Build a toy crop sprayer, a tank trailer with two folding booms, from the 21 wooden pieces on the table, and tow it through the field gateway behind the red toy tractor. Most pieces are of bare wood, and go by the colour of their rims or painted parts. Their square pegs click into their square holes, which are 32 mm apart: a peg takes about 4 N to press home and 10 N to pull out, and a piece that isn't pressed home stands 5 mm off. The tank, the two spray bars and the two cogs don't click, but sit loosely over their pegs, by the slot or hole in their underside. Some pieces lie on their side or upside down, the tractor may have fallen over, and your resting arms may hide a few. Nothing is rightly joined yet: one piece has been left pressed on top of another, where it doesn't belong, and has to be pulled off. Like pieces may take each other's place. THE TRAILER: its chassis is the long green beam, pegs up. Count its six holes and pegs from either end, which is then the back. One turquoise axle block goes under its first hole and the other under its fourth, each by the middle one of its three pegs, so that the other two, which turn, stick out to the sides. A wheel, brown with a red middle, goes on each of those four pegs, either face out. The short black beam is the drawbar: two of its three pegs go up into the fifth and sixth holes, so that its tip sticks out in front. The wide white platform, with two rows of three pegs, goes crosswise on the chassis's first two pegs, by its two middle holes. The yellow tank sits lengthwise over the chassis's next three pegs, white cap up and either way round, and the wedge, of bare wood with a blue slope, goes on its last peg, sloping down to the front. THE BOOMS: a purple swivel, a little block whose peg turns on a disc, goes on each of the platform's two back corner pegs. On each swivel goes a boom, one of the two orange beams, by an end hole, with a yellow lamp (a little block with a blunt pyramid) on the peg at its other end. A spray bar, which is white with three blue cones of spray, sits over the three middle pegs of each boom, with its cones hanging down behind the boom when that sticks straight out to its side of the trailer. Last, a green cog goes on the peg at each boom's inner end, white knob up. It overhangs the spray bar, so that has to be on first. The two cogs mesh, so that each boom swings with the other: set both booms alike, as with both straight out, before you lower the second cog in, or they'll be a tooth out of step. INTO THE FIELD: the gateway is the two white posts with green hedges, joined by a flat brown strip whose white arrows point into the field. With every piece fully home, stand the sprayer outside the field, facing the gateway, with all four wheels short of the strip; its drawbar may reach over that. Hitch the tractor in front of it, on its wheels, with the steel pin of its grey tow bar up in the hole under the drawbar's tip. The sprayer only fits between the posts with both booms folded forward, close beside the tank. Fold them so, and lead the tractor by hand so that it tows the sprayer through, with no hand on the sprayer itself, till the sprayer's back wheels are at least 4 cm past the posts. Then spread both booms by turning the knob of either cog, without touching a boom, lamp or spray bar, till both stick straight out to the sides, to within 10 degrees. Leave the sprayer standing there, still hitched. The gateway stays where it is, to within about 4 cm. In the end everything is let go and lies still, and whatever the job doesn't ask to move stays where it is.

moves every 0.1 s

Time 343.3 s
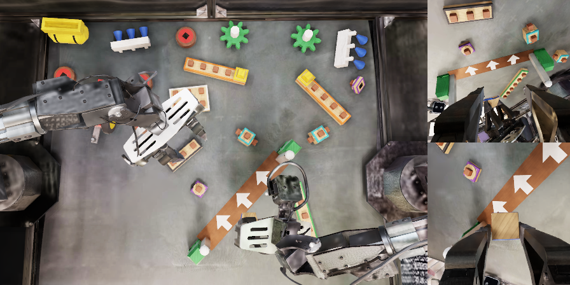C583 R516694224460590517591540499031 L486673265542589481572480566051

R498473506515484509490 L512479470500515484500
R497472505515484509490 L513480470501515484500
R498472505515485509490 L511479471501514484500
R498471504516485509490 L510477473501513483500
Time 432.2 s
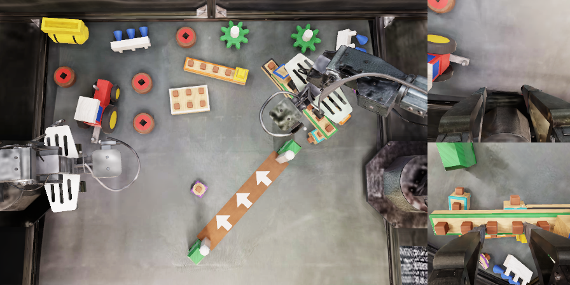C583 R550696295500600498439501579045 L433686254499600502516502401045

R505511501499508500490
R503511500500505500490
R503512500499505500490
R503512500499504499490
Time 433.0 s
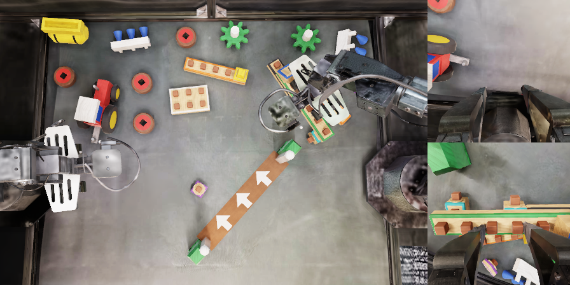C583 R551700295499600499447501585045 L433686254499600502516502401045

R503509500
R502506500
R502505500
R502506499
R502506499
R503505500
R502505499
R502506500
R502505500
R501505500
R502505500
R502506499
R502506500
R502505500
R502505500
R502505500
R503508501
R504510501
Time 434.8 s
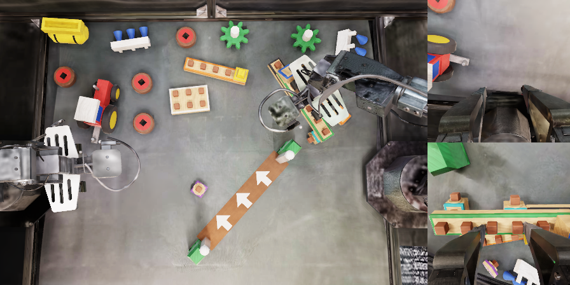C583 R552701295499600499448501585045 L433686254499600502516502401045

R504512502500502498490
R504511503
R503510501
R502507500
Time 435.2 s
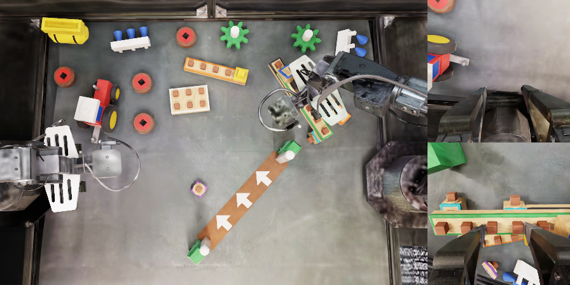C583 R552703296500600499448500586045 L433686254499600502516502401045

R503506499
R503506500
R503506500
R502505500
R503506499
R502505500
R502505499
R502505500
R502505499
R502506500
R502505499
R501504500
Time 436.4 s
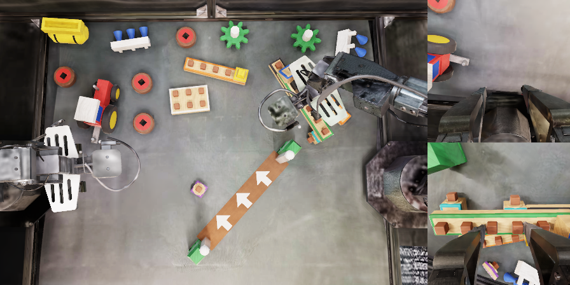C583 R552704295500600499449501586045 L433686254499600502516502401045

R501504500
R502504500
R501503500
R502504500
R502503500
R502504500
R502503501
R502503500
R501503501
R501503500
R502504500
R502503500
R501504500
R501504500500501500490
R500505500
R500506500
R502507499
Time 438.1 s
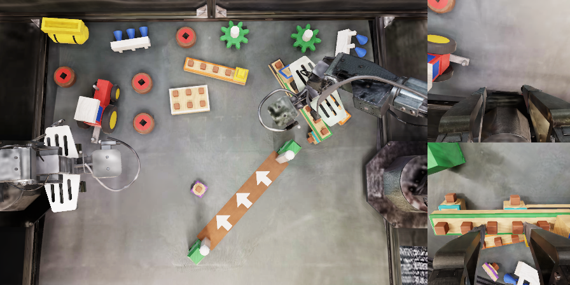C583 R552704296500600500449500586045 L433686254499600502516502401045

R501507500
R501507499
R501505499
R501504500
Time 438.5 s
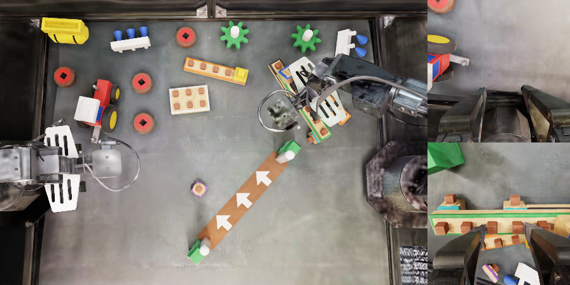C583 R552705296500600500449500586045 L433686254499600502516502401045

R501503500
R501503499
R501504499
R501504500
R501503499
R501504500
R502504499
R501503499
R501504500
R501503499
R501504500
R501503500
R501503500
R501506499
R501508499499501500490
R501507499
R501505499
R501504499
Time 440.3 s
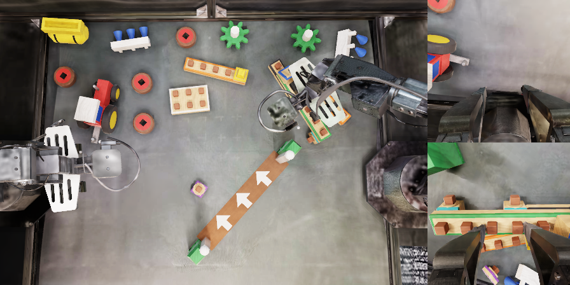C583 R552706295499600500449500586045 L433686254499600502516502401045

R501505499
R502508502500500499490
R503511503501500499490
R505514505502499498490
R505516507503499498490
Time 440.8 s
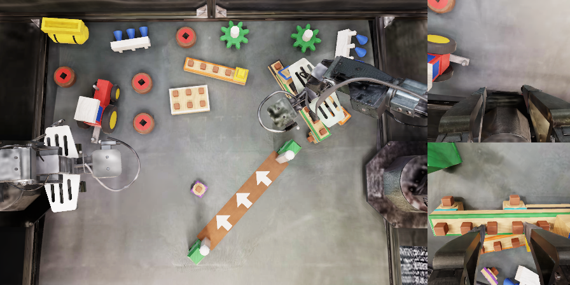C583 R552707296499600501449499586045 L433686254499600502516502401045

R505513504502499498490
R504512505
R504512506
R504512505
R505512505
R501505502500500500490
R497497502499500502490
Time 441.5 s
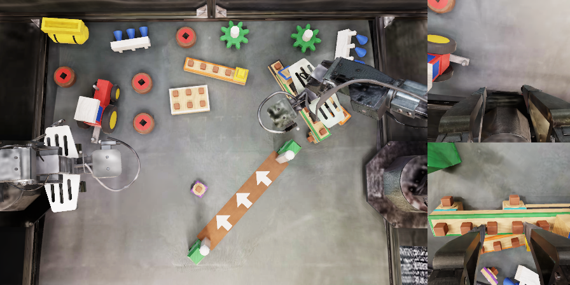C583 R552707296499600501449498586045 L433686254499600502516502401045

hold
R497500501
R498499502
R498500502
hold
R498500502
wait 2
R497499502
R498500502
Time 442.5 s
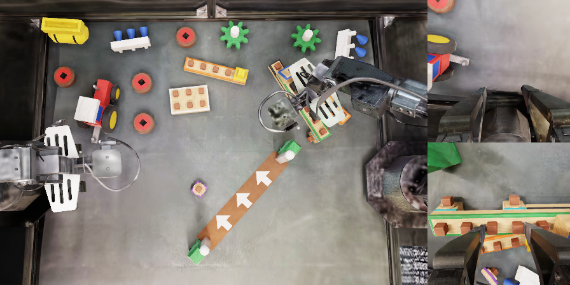C583 R552707296499600501449499586045 L433686254499600502516502401045

R498499501
hold
hold
R499500502
hold
hold
R499499502
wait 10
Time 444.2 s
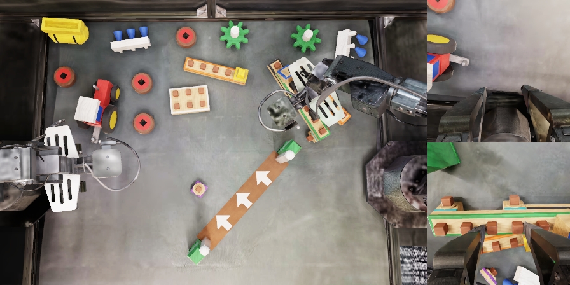C583 R552707296498600501449499586045 L433686254499600502516502401045

R500501499500501500514
R500501500500501500508
R500500500500500500506
hold
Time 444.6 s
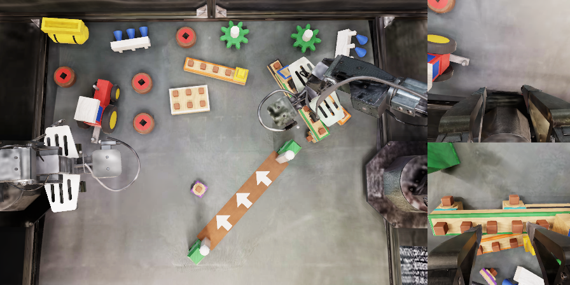C583 R552707296498600501449498586053 L433686254499600502516502401045

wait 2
R499483500500503501500
R498466500501505502500
R500470497500511501500
R501483494500516501500
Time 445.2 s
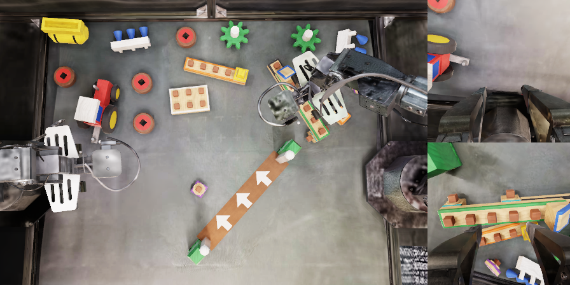C583 R552700296498600501455498589053 L433686254499600502516502401045

R502493495500520501500
R502495494500520500500
R502496493499520500500
R502497493499520501500
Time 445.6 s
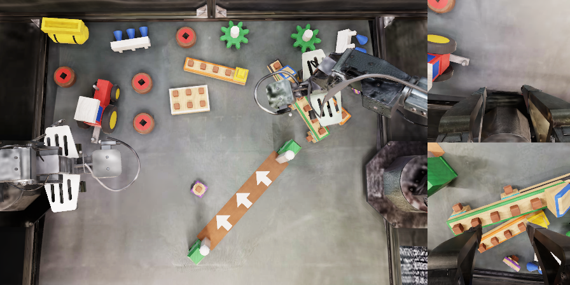C583 R553699295498600501483499599053 L433686254499600502516502401045

R502497493500519501500
R503497492500520500500
R503499492499520500500
R503498493500519500500
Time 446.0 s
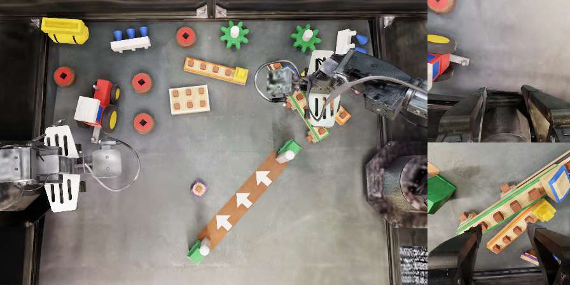C583 R554698294498600502510499599053 L433686254499600502516502401045

R504499493499520500500
R504499492499520500500
R504500492499520500500
R504499492500519500500
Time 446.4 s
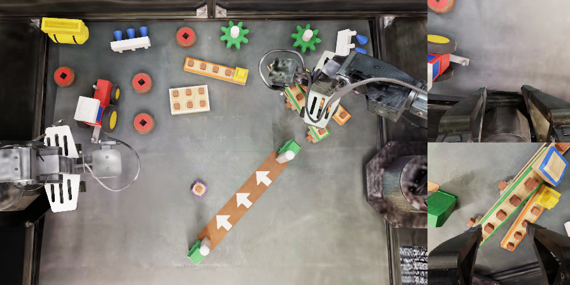C583 R554697292498600501533499594053 L433686254499600502516502401045

R503498492500519500500
R503499492500519500500
R504499493500519500500
R504499493500520500500
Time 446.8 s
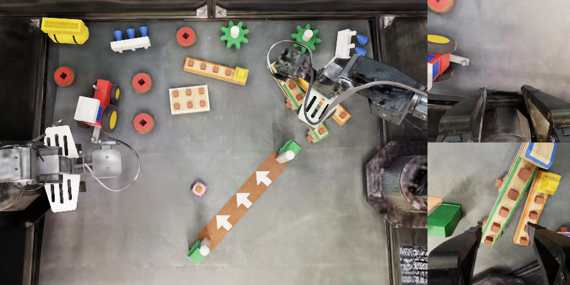C583 R555697290498600502559500581053 L433686254499600502516502401045

R504499493500520500500
R504499493499520500500
R504500492499519499500
R504500493499520499500
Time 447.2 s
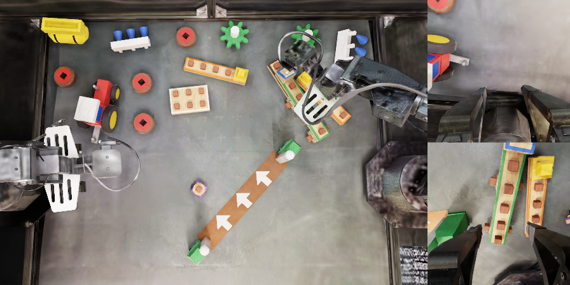C583 R556696288499600501578500562053 L433686254499600502516502401045

R504504493500513499500
R504506494500508499500
R504509495500505499500
R503509496500505499500
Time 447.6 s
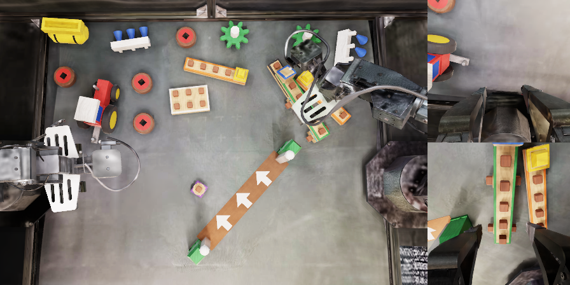C583 R556698287499600501585500552053 L433686254499600502516502401045

R502510497500504499500
R503508496
R503506496
R502505495
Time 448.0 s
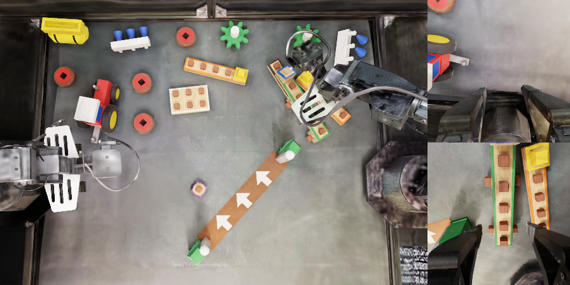C583 R556699287500600501587500549053 L433686254499600502516502401045

R501504497
R502504497
R502504496
R503504496
R502503496
R502504496
R502503496
R502503496
R503503497
R503504497
R502503497
R503512496
R504519496
R504524495
R504522496
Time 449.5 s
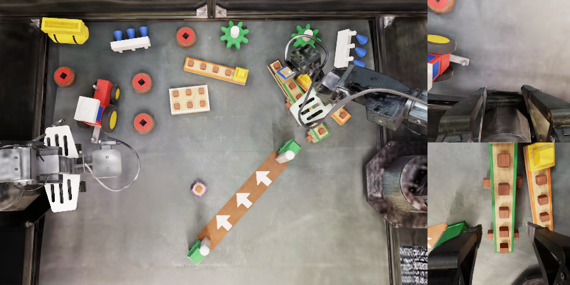C583 R557704286500600501587500549053 L433686254499600502516502401045

R503519496
R503516496
R503511496
R503510496
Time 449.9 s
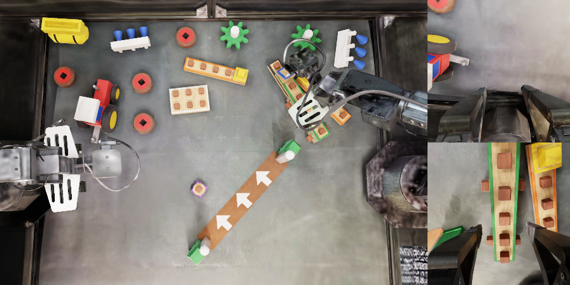C583 R557708286500600501587500549053 L433686254499600502516502401045

R503510496
R503512496
R503512496
R502510496
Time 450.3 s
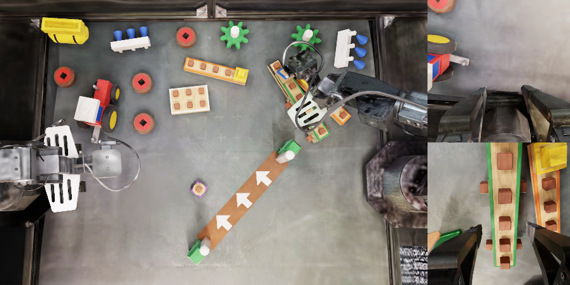C583 R557711286500600501587500549053 L433686254499600502516502401045

R504507496
R503504496
R503504496
R504505495
R503504495
R504504496
R503503495
R504504496
R503503495
R503503496
R504504495
R503504495
R503503496
R503503496
R503503496
R502503496
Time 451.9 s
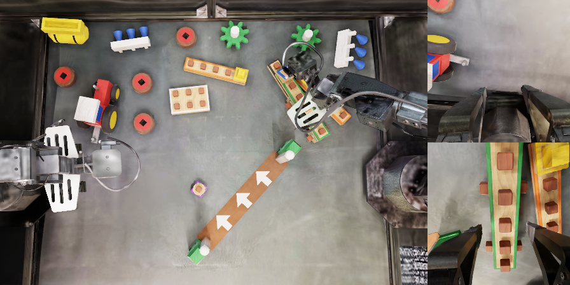C583 R557711286500600501587500549053 L433686254499600502516502401045

R502503496500499499460
R503503496500499498460
R503504496500499498460
R503503496500499499469
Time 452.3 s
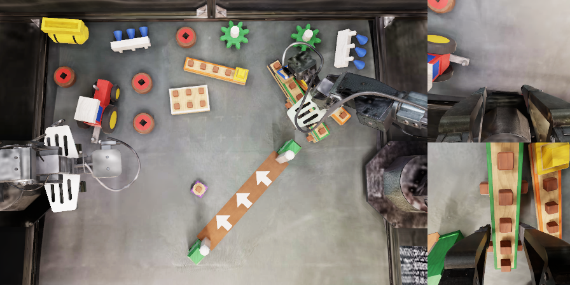C583 R557711286500600501587499549031 L433686254499600502516502401045

R503503496499499499469
R503503496499499499469
R503503497
R503503496
R503503497
R504503496
R503503496
R503503496
R503503497
R503503496
R503503496
R503503496
R504503496
R503503497
R503503497
R499489500502501500490 L509500508499495501520
R495475504503501502490 L518500516499489501520
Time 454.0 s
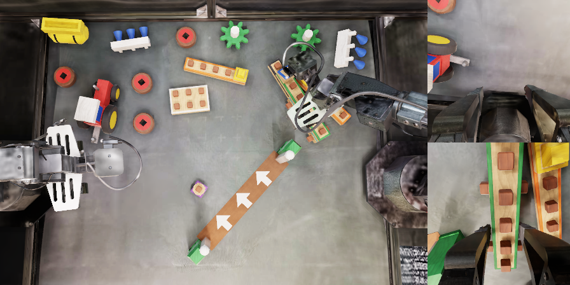C583 R557711286500600501587499549031 L433686254499600502517502401053

R492471506504501504490 L520500518500489500512
R488480511507504507490 L522500523500487499500
R486491515510507508490 L525502527500485499500
R486495516510506508490 L524502528500485498500
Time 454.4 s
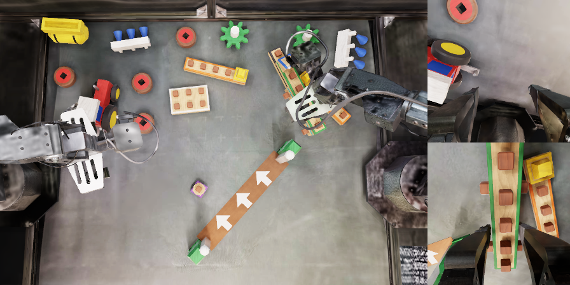C583 R553705290494599509591502542031 L441688263497600501534501406064

R484495514510505509490 L524503530501485498500
R481494514510506511490 L522505533500484499500
R482494513509505510490 L521505533501485499500
R483494511508505510490 L518506535501485498500
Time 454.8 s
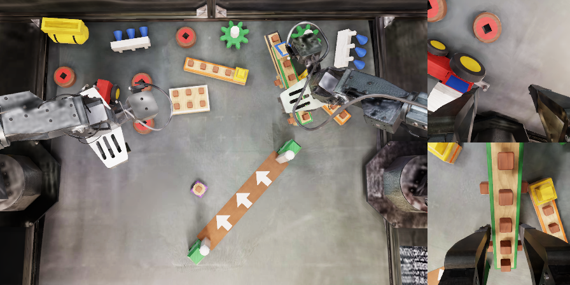C583 R547704295485597519593508536031 L447690273497600500548502413064

R481495511508505511490 L518507537501485498500
R481495511508504511490 L516507538501485498500
R481495509507503511490 L515508539500485498500
R480493508507503512490 L513509540501485498500
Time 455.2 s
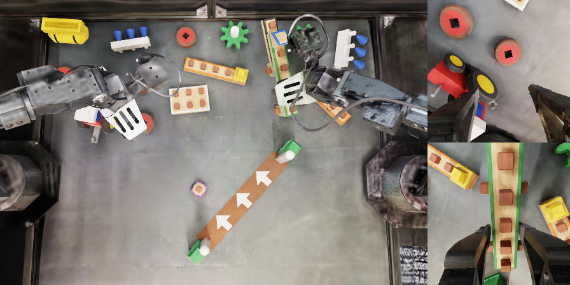C583 R540702300473592529594518529031 L452694285497600500563502422064

R480493507506504512490 L512510541501485498500
R480493505505503512490 L509511542501485498500
R478491503505502513490 L507511542501486498500
R479492502505501513490 L506510542501486498500
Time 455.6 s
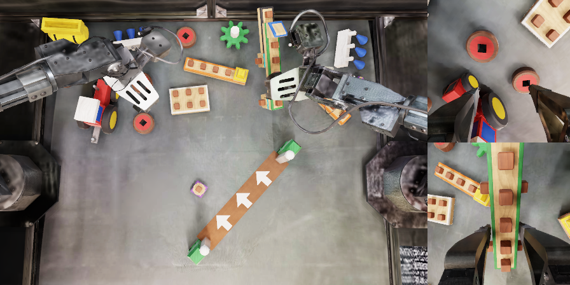C583 R531699304460584537591533524031 L455700301497600499577502436064

R474488500504501516490 L504515537501487498500
R469484499503501519490 L503521532502489498500
R467481495502500521490 L502513521502493498500
R468480492501499522490 L502503510501497499500
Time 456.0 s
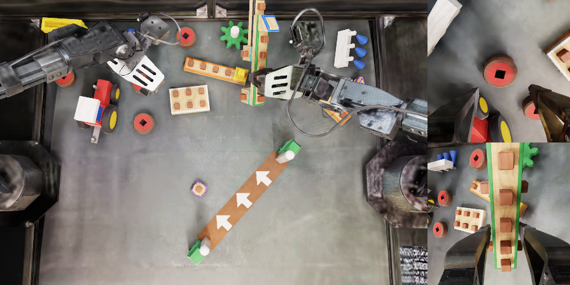C583 R520693305443571541582553522031 L455708310497600499583501445064

R469479488499497522490 L503495506
R471480485500499520490 L502494503
R482488488500499513490 L502494503
R492496492500498506490 L502494503
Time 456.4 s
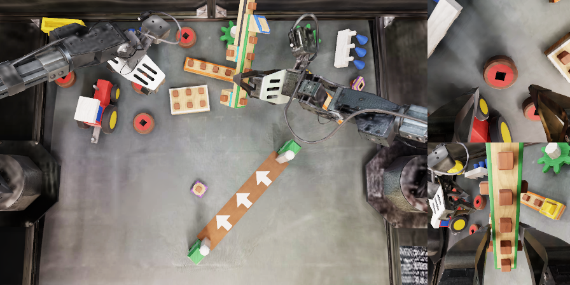C583 R511686302430558541569569521031 L455708310497600498583501445064

R499500496499496502490 L502494503
R491492490497494508490 L502494503
R482484484496491514490 L502493503
R476479478495488518490 L501494503
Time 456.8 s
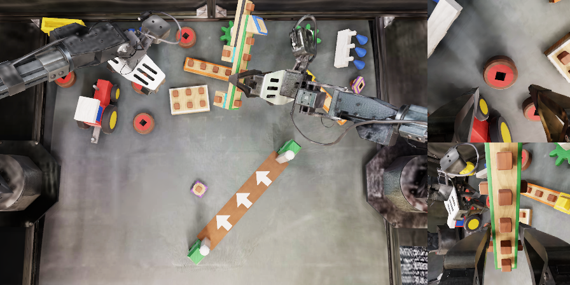C583 R507683300422551537559579516031 L455708310497600498583501445064

R475480473496487518490 L501494503
R474483475495488518490 L502494503
R473488478493489518490 L501494502
R471498484491489517490 L500494503
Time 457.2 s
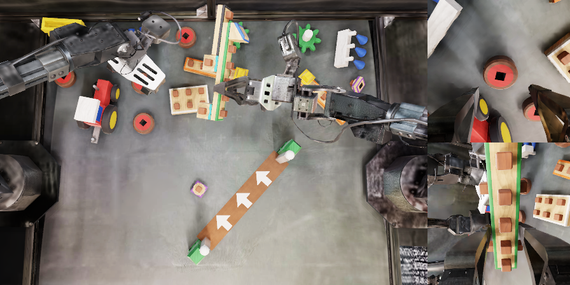C583 R497678292409535523539591515031 L455708310497600498583501445064

R469505487490489516490 L502494503
R472510493491490515490 L501493503
R477510497493492513490 L502493503
R483509499494494510490 L501494503
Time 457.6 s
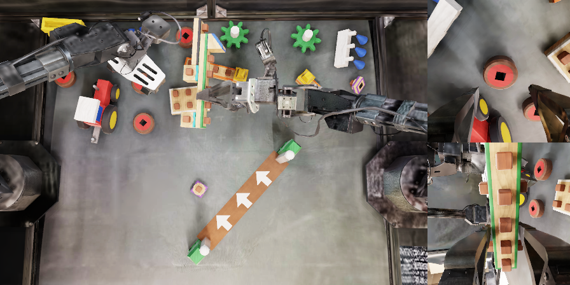C583 R488683289403523510523597507031 L455708310497600498583501445064

R487506499495495508490 L501494503
R490504499496496507490 L502494503
R493503498497496507490 L501494504
R494502498498496506490 L502494503
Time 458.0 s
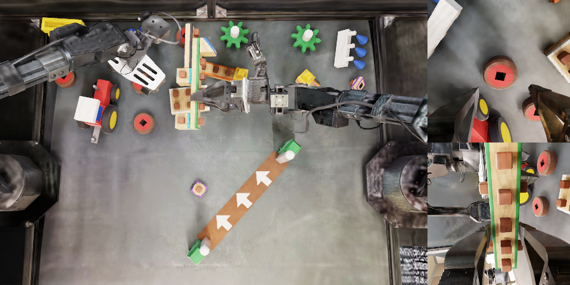C583 R484687289401516505517599501031 L455708310497600498583501445064

R495501498498497506490 L501494503
R495500498498497505490 L501493503
R496501499498497505490 L501494503
R496498499499497505490 L502494503
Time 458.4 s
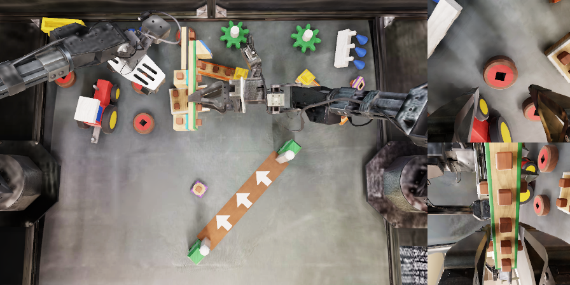C583 R483689289401513502513599499031 L455708310497600498583501445064

R498497499499498503490 L502494503
R499494499 L502493503
R499493499 L501494503
R500493498 L502494503
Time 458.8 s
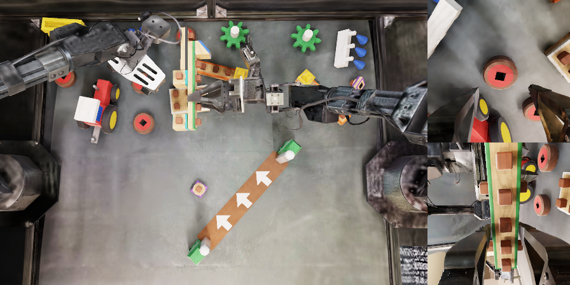C583 R483689289401512501512599497031 L455708310497600498583501445064

R499494498 L501494503
R500494498 L501494503
R500493499 L501493504502499498500
R500494497 L501494504
R500494497 L502493503
R500494498 L501494503
R500492499 L501493502
R500493498 L501494502
R500494497 L501494503
R499492498 L501493502
R500494497 L501493503
R500494498 L501493502
R500494498 L501493503
R500494496 L501493502
R499493498 L501493503
R500494498 L499502504503499498500
R499493498 L498510505503498499500
R500494498 L495513505503498499500
R500495498 L495511503
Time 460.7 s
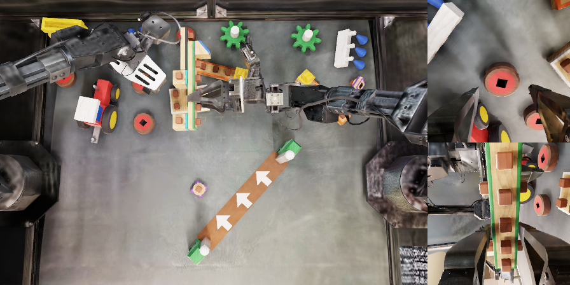C583 R482689289401512501511599497031 L455710312499600501584502446064

R500494497 L495511502
R499493498 L496510501
R500493499 L496509500
R500494498 L497508500
